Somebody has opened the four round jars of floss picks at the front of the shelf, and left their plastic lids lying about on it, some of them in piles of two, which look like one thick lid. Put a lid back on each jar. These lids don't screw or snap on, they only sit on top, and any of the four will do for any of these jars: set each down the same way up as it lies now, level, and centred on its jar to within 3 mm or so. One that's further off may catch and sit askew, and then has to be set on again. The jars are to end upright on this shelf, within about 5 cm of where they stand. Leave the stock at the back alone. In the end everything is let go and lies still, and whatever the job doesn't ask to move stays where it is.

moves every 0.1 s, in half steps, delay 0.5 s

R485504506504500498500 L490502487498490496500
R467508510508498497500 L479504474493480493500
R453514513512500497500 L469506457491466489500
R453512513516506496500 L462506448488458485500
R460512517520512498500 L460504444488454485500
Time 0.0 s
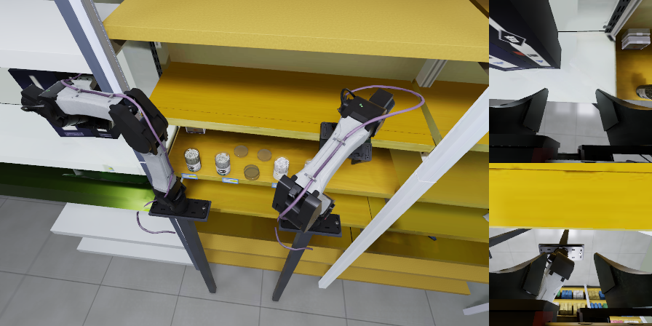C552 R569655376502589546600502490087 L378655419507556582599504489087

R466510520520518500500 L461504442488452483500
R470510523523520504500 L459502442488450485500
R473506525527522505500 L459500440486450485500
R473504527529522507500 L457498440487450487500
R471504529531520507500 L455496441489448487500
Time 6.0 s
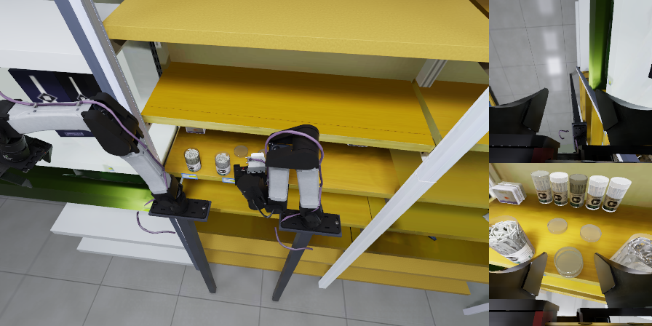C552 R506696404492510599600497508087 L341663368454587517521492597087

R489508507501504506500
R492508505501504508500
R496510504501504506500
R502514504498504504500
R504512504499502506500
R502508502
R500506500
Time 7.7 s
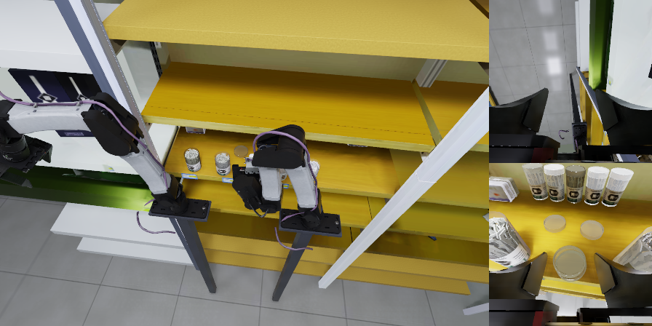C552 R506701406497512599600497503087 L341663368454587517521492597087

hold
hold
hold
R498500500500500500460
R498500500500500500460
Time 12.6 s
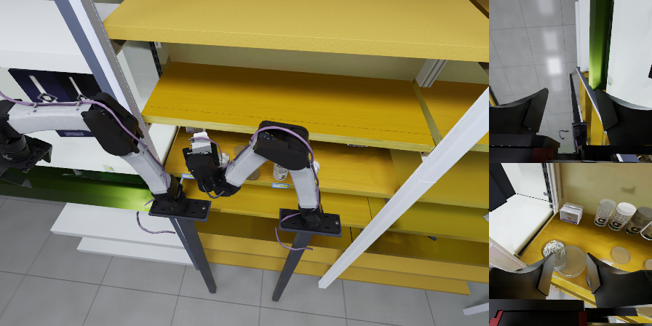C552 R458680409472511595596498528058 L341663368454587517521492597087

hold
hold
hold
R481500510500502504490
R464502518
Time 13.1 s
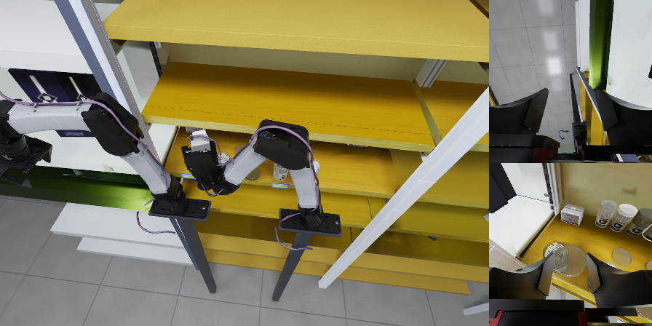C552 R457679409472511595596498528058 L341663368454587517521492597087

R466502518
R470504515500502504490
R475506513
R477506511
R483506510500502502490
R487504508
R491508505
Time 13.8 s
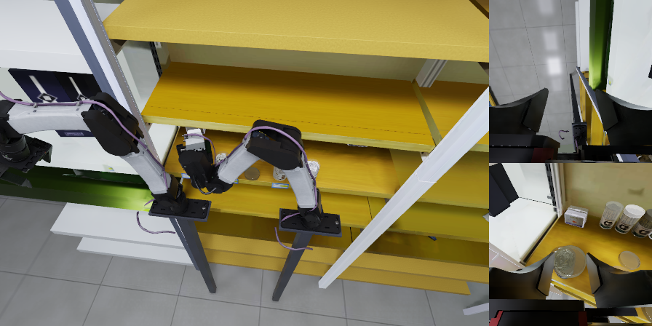C552 R452680412473511596596500527058 L341663368454587517521492597087

R496514502500502498490
R500518502
R500518502500502496490
R502516502
R502512502500502498490
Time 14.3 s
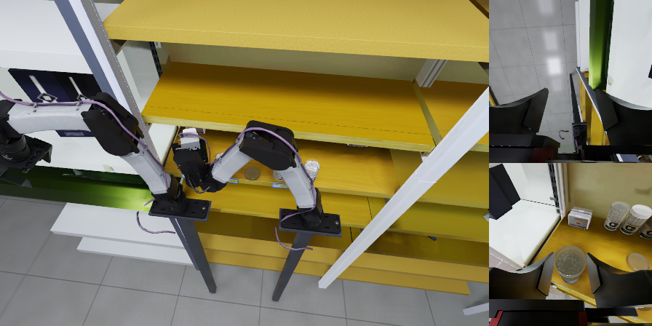C552 R447681414473510596596501527058 L341663368454587517521492597087

R502506502
hold
hold
hold
R502500500500502500521
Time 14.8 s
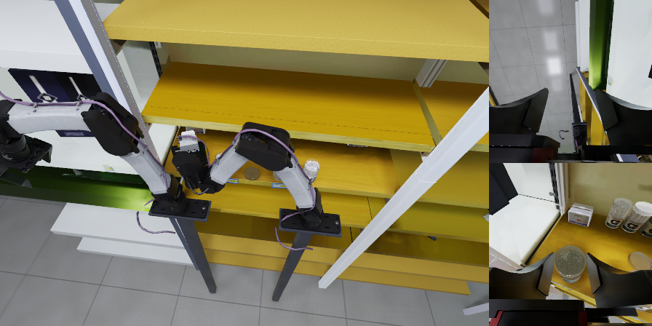C552 R447685414474512596596499527058 L341663368454587517521492597087

R502500500500502500521
R502500500500502500516
hold
R504502500
hold
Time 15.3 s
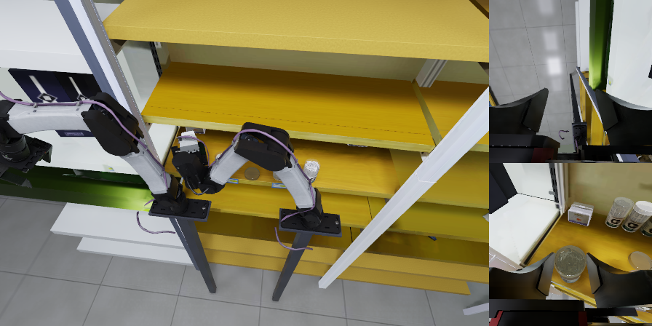C552 R447685414474512596596498527060 L341663368454587517521492597087

R504494498
R504488496500500502500
R504478496502500504500
R503466494503498508500
R503454494503498510500
R503442494504498514500
R525428489510508519500
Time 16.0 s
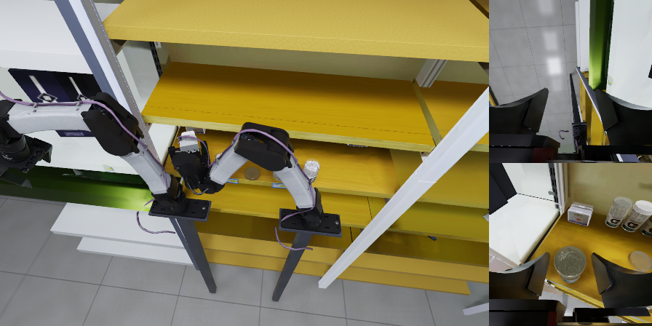C552 R447685414474512596597499526078 L341663368454587517521492597087

R547418485515518523500
R566424483517522522500
R576432479514522521500
R580442477510516519500
R580448477508512519500
R578454475506506517500
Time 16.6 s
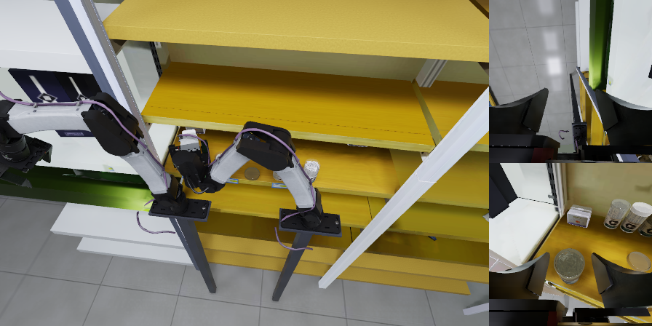C552 R448682415476510597597501524078 L341663368454587517521492597087

R574464476506502515500
R572472474503498512500
R570478474503496512500
R568480474503496510500
R566484475503496512500
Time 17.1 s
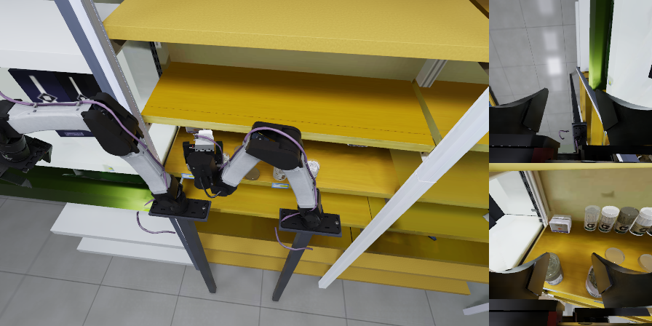C552 R463676413489503599599506511078 L341663368454587517521492597087

R566488475501496510500
R568490476501494510500
R568492476501496508500
R566498479501496508500
R564504481501498506500
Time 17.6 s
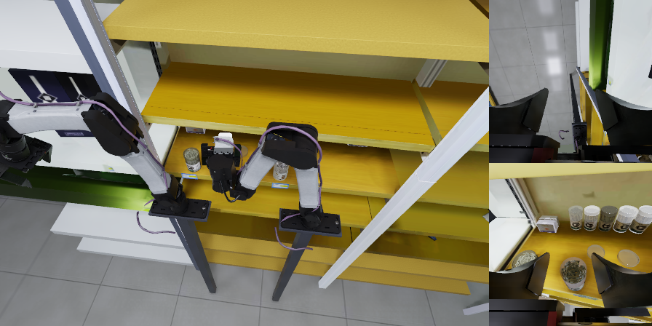C552 R478676410491502600599508509078 L341663368454587517521492597087

R564508483499500506500
R561518489498502502500
R558526496498504500500
R547542507497506490500
R538550518495508489500
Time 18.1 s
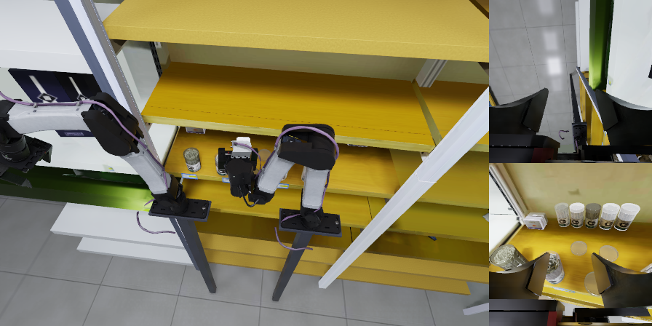C552 R492678408491503600599506509078 L341663368454587517521492597087

R526552531492506487500
R512544539490500487500
R495534547489488491500
R477528551485478494500
R467522548485468496500
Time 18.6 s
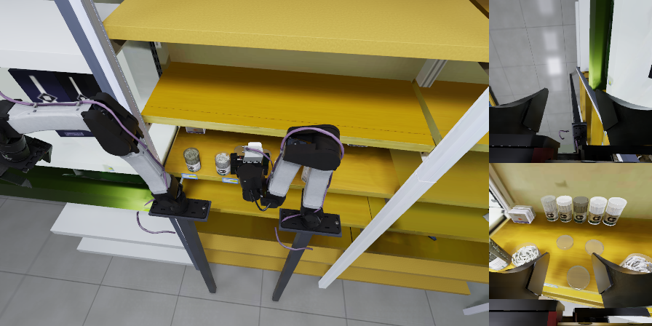C552 R503685407494505600600501506078 L341663368454587517521492597087

R460518543485462496500
R464514524489466495500
R460514519492462497500
R460512517492462497500
R464508518494464499500
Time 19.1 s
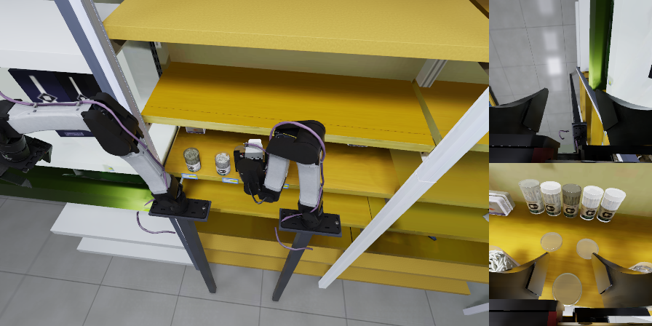C552 R507693417499512599600494502078 L341663368454587517521492597087

R462500516496464504500
R463500510496466504500
R463496508499466506500
R466488506501472508500
R466486506503472510500
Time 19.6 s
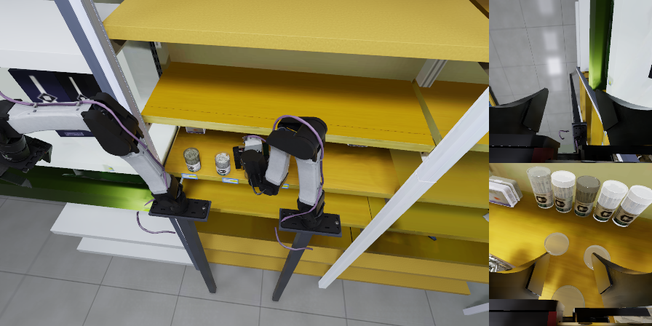C552 R503698423485520597598493517078 L341663368454587517521492597087

R467484508503472512500
R469484510503472512500
R470478505505478509500
R472474501509482509500
R474472499509486507500
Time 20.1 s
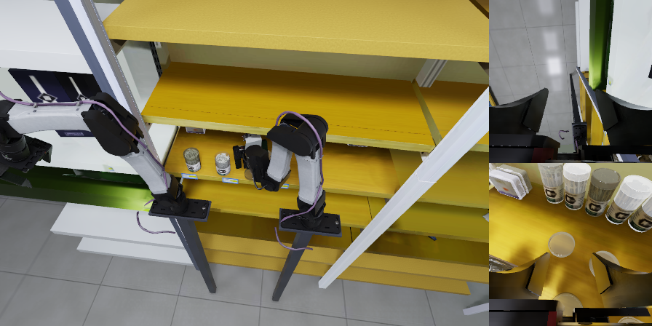C552 R501701425472525593595496530078 L341663368454587517521492597087

R480474500509488507500
R482472500509490505500
R484472500511490505500
R486474502509492505500
R490478501509494505500
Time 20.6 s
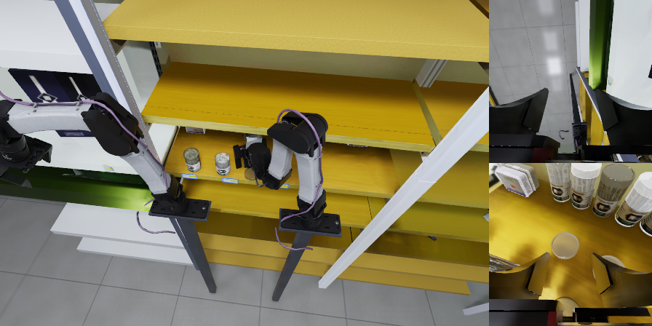C552 R499702427464527589593499537078 L341663368454587517521492597087

R496484500504498504500
R500490500
R502496500
R502496500
R502496500
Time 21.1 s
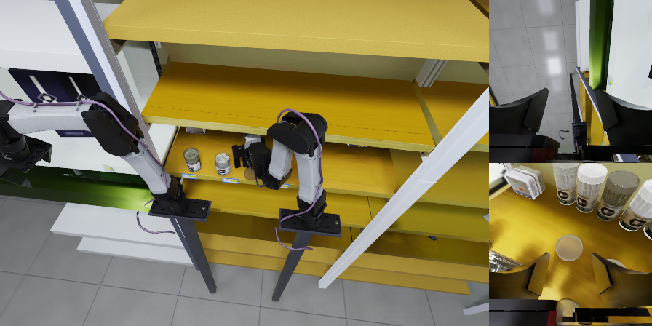C552 R497701426460525588591499541078 L341663368454587517521492597087

hold
hold
R504506498
R502506498
R502506498
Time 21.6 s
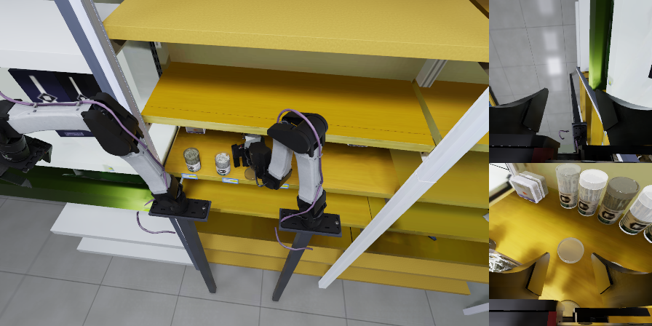C552 R496699427459523588591500542078 L341663368454587517521492597087

R502506498
R502506498
R497512512
R493516523498502498500
R491518527
R487522530496502498500
R489524525
R489526523496502498500
R492526517
R493526513496502496500
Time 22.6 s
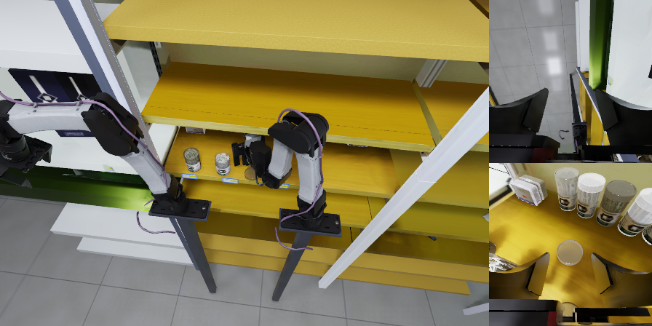C552 R496699428460522589591500541078 L341663368454587517521492597087

R493526513496502496500
R495526511496502496500
R495528509496502496500
R497528506496502496500
R497524506
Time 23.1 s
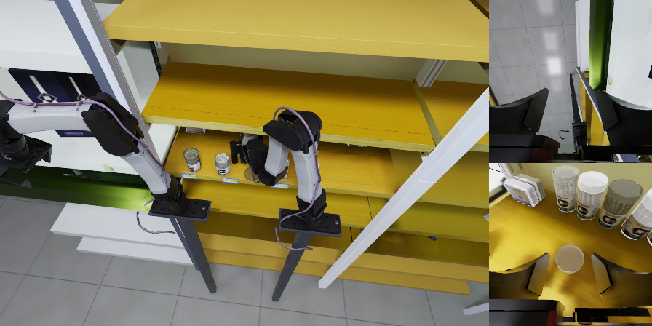C552 R494701432461523589592500540078 L341663368454587517521492597087

R497518506
R497512506
R495512507
R495512507
R496510504
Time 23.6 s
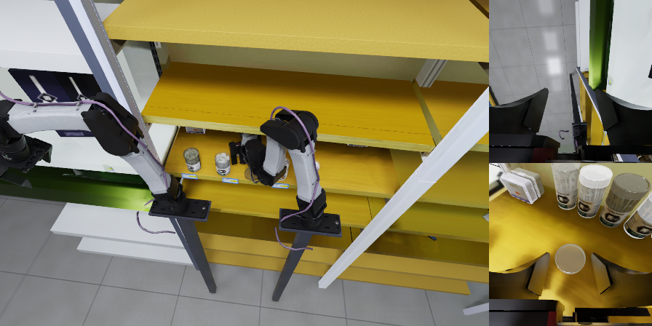C552 R494703432461525589592499540078 L341663368454587517521492597087

R500504504
R500498502
R500496502
R500496502
R500496502
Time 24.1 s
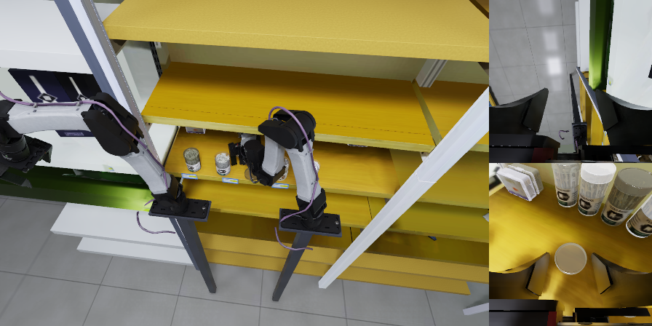C552 R493705433462526589592499540078 L341663368454587517521492597087

hold
hold
hold
hold
R500500500500500500469
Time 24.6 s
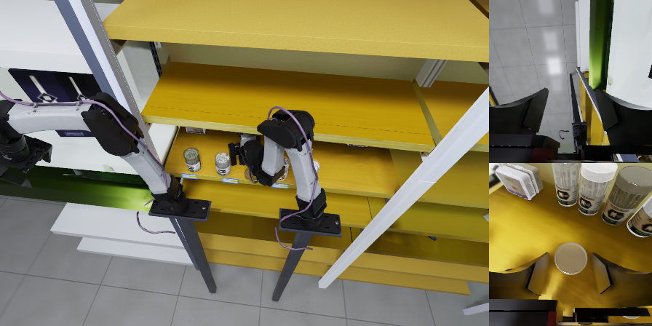C552 R493706433462526589592499540078 L341663368454587517521492597087

R500500500500500500469
R500500500500500500481
R500500500500500500490
R500500500500500500490
R500500500500500500490
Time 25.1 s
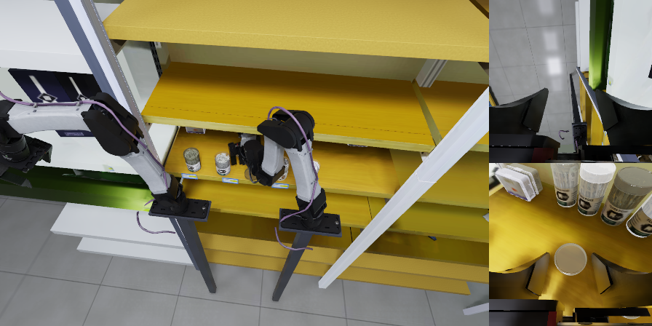C552 R493705433462526589592499539072 L341663368454587517521492597087

R502486496502500502490
R503474492504498504490
R518462478505502506490
R532450464507504507490
R536448448509510507490
R531456436511516505490
R524466427510520503490
R528470426510526501490
R535466432511528505490
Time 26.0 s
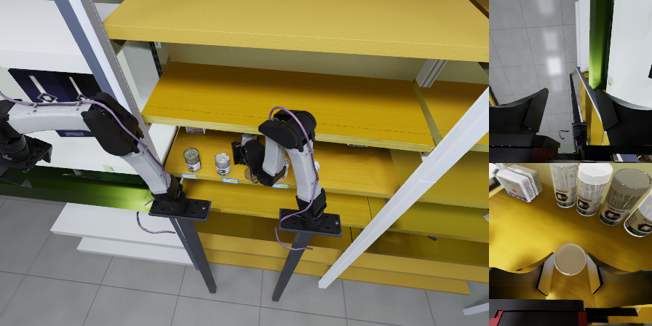C552 R495703432463525590592500538058 L341663368454587517521492597087

R537466435511528507490
R537466437509524507490
R531468438507522505490
R524464441504518504490
R520468443504516498490
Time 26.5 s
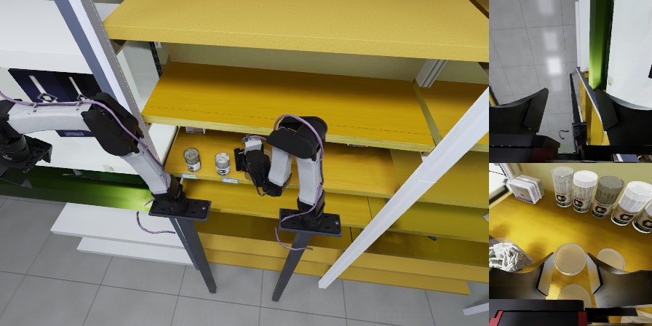C552 R498697419469519593595499532058 L341663368454587517521492597087

R512474448501512494490
R503476451501510490490
R485474457499508490490
R476474462499508488490
R467482472496508486490
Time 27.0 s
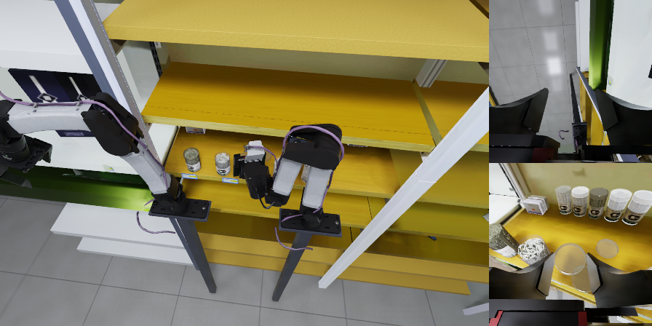C552 R498687406475509596597508524058 L341663368454587517521492597087

R463492476494506485490
R480504484496506482490
R483518492494506479490
R486528498493506475490
R480524498492504479490
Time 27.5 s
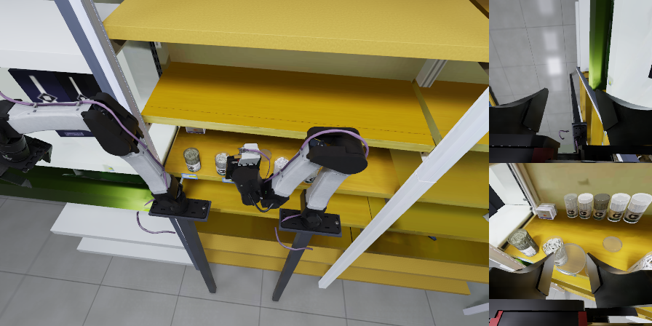C552 R491678397478507597597513521058 L341663368454587517521492597087

R490520499492504481490
R500524504492504479490
R505526508492504479490
R505526511492506479490
R508524513490506479490
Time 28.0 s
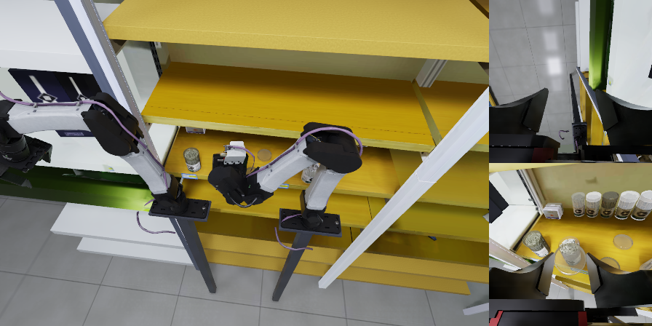C552 R481675396481511597597514518058 L341663368454587517521492597087

R508522513490506481490
R510522513490506481490
R513524511492504481490
R517522506494502481490
R518518502494500483490
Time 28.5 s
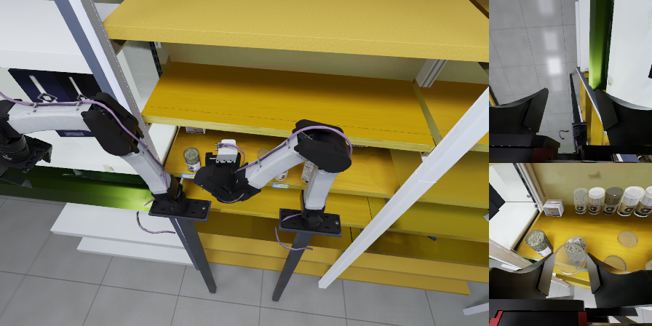C552 R477676397484515597598513514058 L341663368454587517521492597087

R518514502496500482490
R516512502496500484490
R516512502496500484490
R514510502498500486490
R512508501499500490490
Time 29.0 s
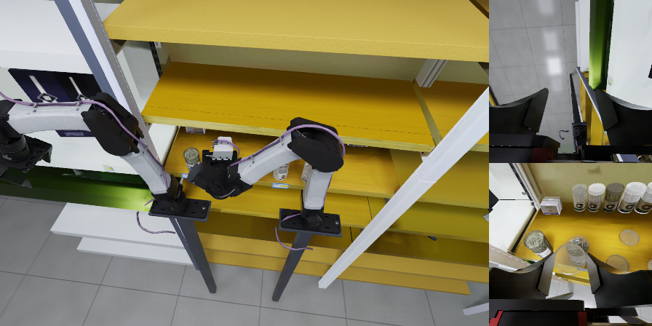C552 R475678399487519597599512511058 L341663368454587517521492597087

R508504499499500492490
R506504499
hold
hold
hold
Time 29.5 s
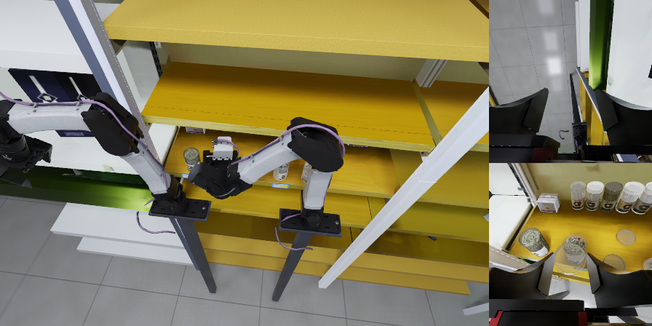C552 R477679399488521597599508511058 L341663368454587517521492597087

hold
R498500522500508502490
R499502542500514502490
R498502538500514502490
R500504534500512500490
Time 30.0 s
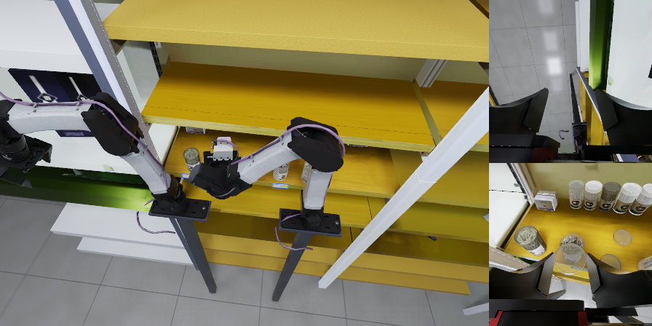C552 R478680399489522597599504511058 L341663368454587517521492597087

R497506528500510500490
R499506524500508500490
R500506520500506500490
R500506516500506500490
R497508510500504498490
R499512506500502496490
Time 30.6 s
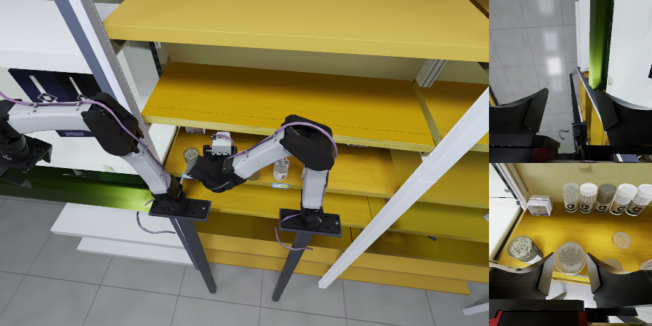C552 R478680406497522597600504503058 L341663368454587517521492597087

R500516502
R502518500499500494490
R502522500499500492490
R502520500499500492490
R502512500
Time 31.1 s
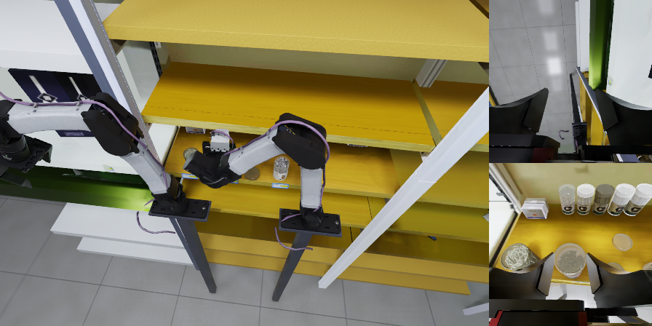C552 R478682410501522597600504498058 L341663368454587517521492597087

R502504500
hold
hold
R500500500500500500521
R500500500500500500521
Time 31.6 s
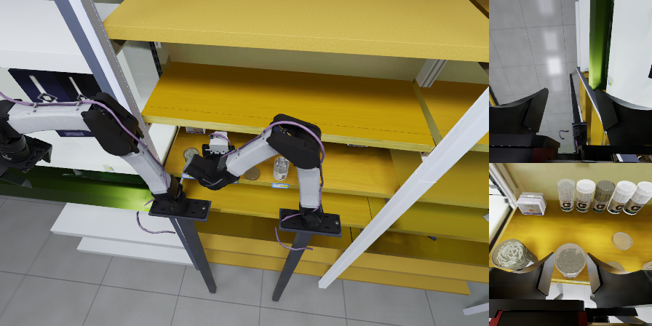C552 R478685410502523597600499498058 L341663368454587517521492597087

R500500500500500500516
hold
hold
hold
R501494492500498502500
